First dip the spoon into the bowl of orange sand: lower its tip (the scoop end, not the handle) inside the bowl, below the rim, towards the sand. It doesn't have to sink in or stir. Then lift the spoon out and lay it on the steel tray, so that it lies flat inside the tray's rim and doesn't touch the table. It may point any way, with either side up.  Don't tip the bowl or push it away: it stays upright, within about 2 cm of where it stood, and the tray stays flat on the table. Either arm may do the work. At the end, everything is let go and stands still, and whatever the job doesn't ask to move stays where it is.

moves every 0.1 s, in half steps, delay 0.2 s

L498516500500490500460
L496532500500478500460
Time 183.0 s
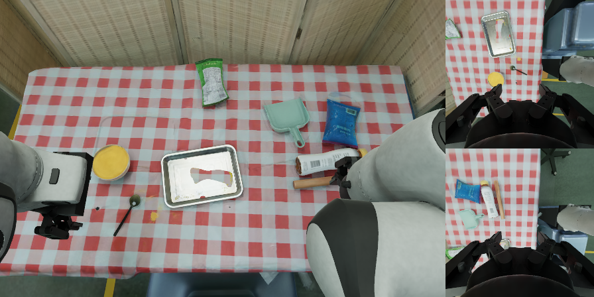C569 R553639274502600500498500400085e551556155 L428639276501600502500502400085e426555156

L496554502500468500460
L496562502500462500460
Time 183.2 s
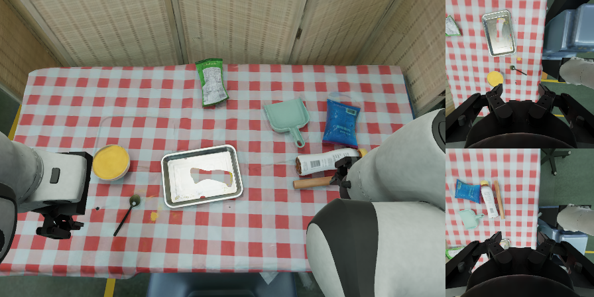C569 R553639274502600500498500400085e551556155 L427640276501600502505502400077e427555156

L494570502500456500462
L492576502500450500472
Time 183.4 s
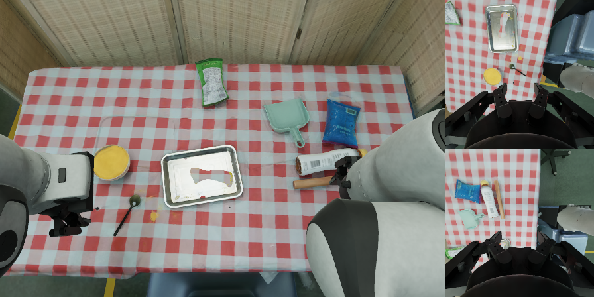C569 R553639274502600500498500400085e551556155 L427646276501600501518501402058e428555158

L492582504500448500482
L494584504500448500491
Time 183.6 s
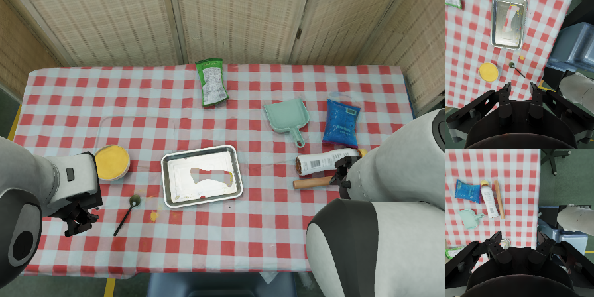C569 R553639274502600500498500400085e551556155 L426653275501600501536501407038e430553161

L494584504500448500500
L492584502498448500500
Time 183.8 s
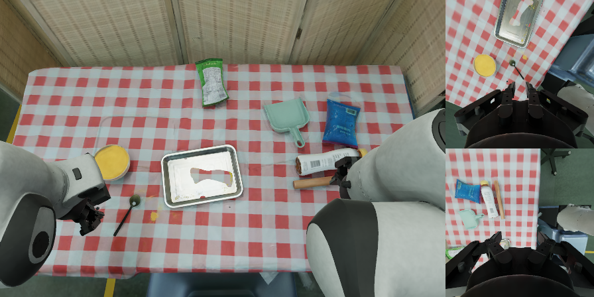C569 R553639274502600500498500400085e551556155 L425664276501600501558500418025e432551167

L492590504498450500500
L494596504500450502500
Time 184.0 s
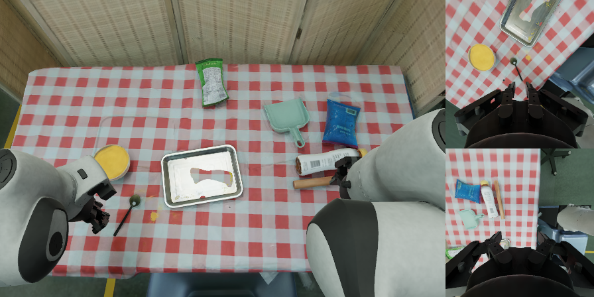C569 R553639274502600500498500400085e551556155 L424673275501600500573500431025e433550174

L496592504502462502500
L498584502500474500500
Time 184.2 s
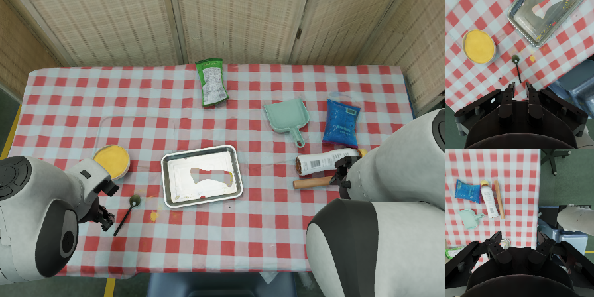C569 R553639274502600500498500400085e551556155 L423683276500600500585500447025e432548184

L496564504500484500500
L498552504500494500500
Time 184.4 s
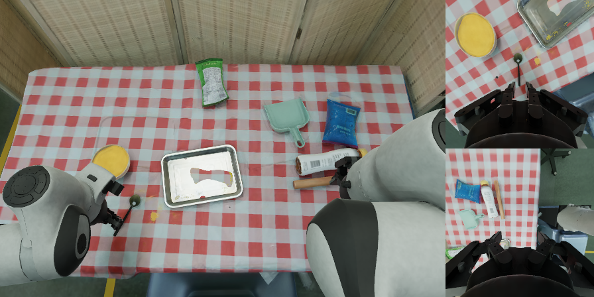C569 R553639274502600500498500400085e551556155 L423692275500600500590500455025e431548194

L500524504
L500506502
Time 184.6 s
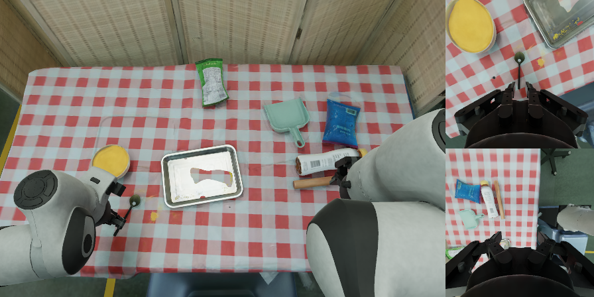C569 R553639274502600500498500400085e551556155 L422697276500600500591500458025e429548201

L500496502
hold
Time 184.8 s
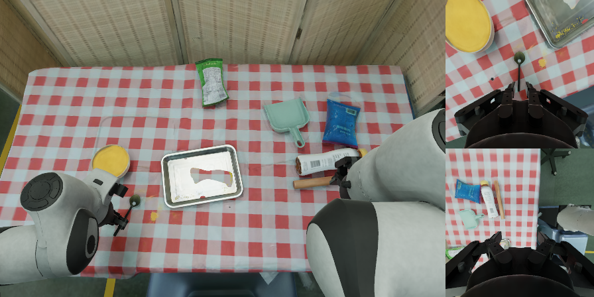C569 R553639274502600500498500400085e551556155 L422698276500600500591500458025e429548203

hold
hold
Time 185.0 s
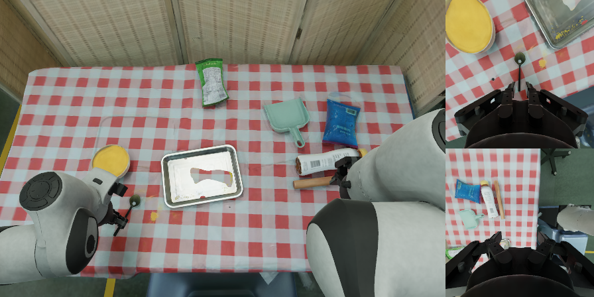C569 R553639274502600500498500400085e551556155 L422698276500600500591500458025e429548203

hold
L498518500
L498534502
L498550504502502500500
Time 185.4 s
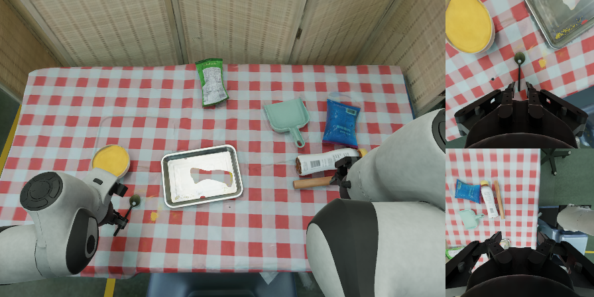C569 R553639274502600500498500400085e551556155 L422698276500600500591500458025e429548204

L498552508
L498544506500502500500
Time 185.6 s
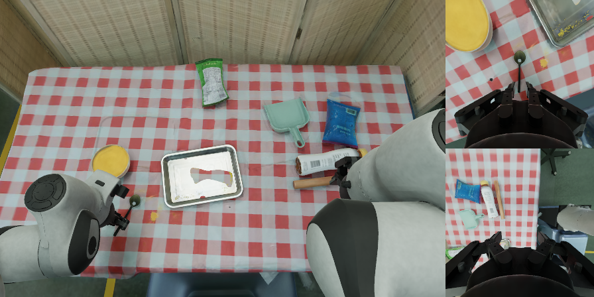C569 R553639274502600500498500400085e551556155 L422703276500600500591500457025e427549208

L496538506
L496526506500502500500
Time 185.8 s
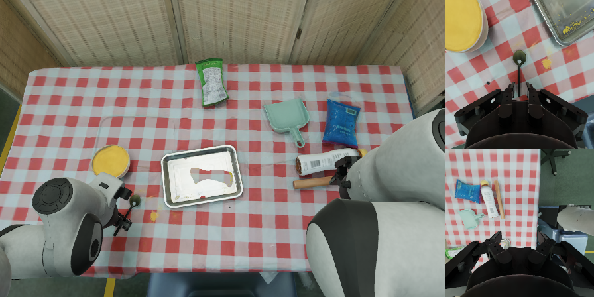C569 R553639274502600500498500400085e551556155 L422709276500600500590500457025e424551217

L500520504
L502510502
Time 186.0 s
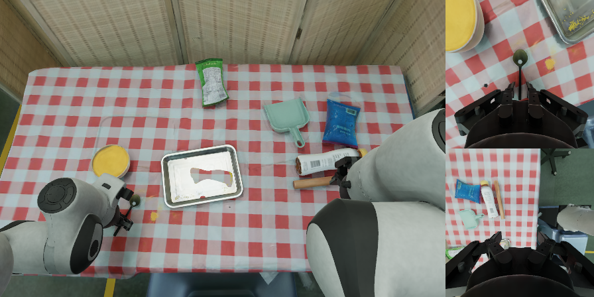C569 R553639274502600500498500400085e551556155 L422711276500600499590499456025e422553220

L500504502
hold
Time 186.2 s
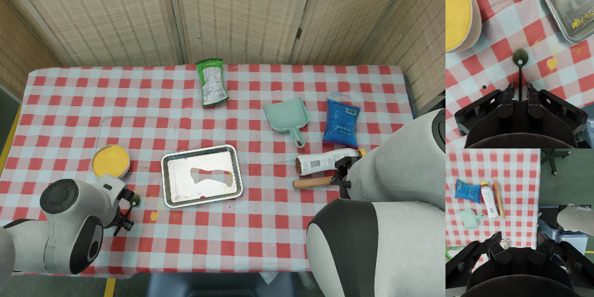C569 R553639274502600500498500400085e551556155 L422713276500600499590499456025e421553223

hold
hold
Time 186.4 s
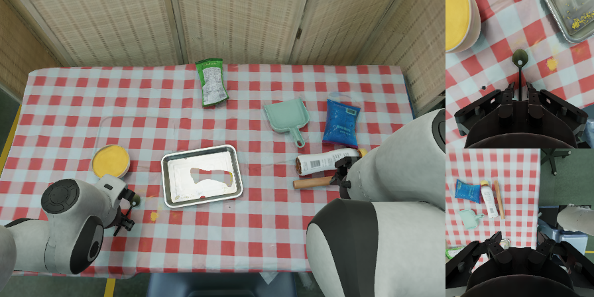C569 R553639274502600500498500400085e551556155 L422713276500600499590499456025e421554223

hold
L500500500502500500475
L500500500502500500475
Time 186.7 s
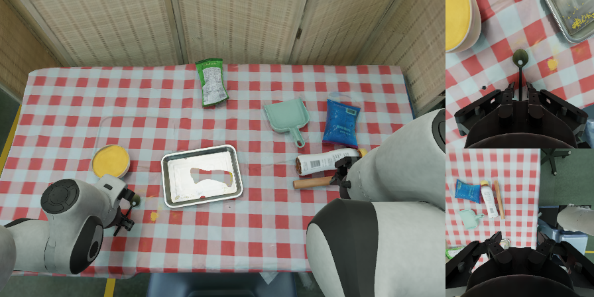C569 R553639274502600500498500400085e551556155 L422713276500600500590499456025e421554223

L500502500500500500478
L500502500500500500488
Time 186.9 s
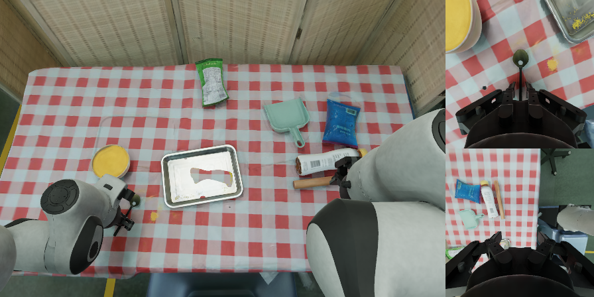C569 R553639274502600500498500400085e551556155 L422713277500600500590500456017e421554223

L500500502500500500494
L500500500500500500494
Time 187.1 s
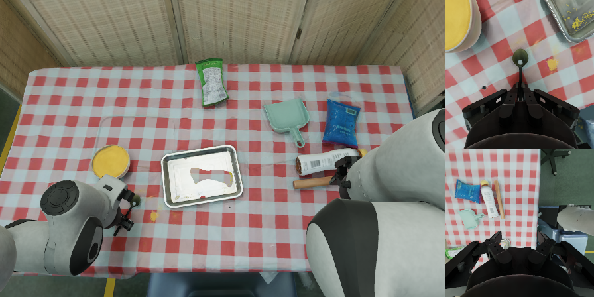C569 R553639274502600500498500400085e551556155 L422713276500600500590500456005e421554223

L500480500500500500494
L500458500
L500428498
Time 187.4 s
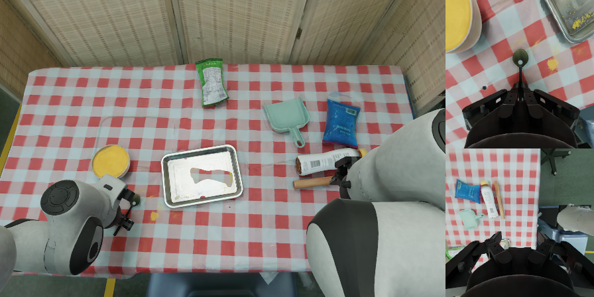C569 R553639274502600500498500400085e551556155 L422713277500600500590500456005e421553222

L500416494
L489412513490506505494
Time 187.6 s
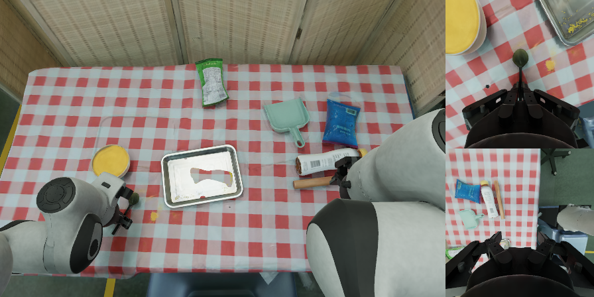C569 R553639274502600500498500400085e551556155 L421708277500600500590500456005e424551216

L474412533481510511494
L453438568467512522494
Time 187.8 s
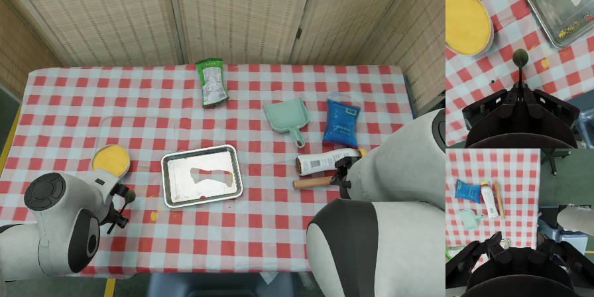C569 R553639274502600500498500400085e551556155 L421699277500600500589500455005e428549206

L442470583459516526494
L442494589457516528494
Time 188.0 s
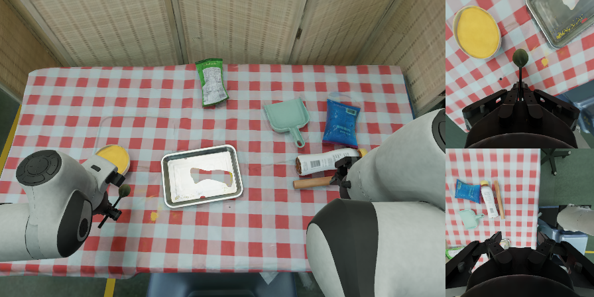C569 R553639274502600500498500400085e551556155 L418690281494599492587501451005e429548203

L444494589461516524494
L452482570469514524494
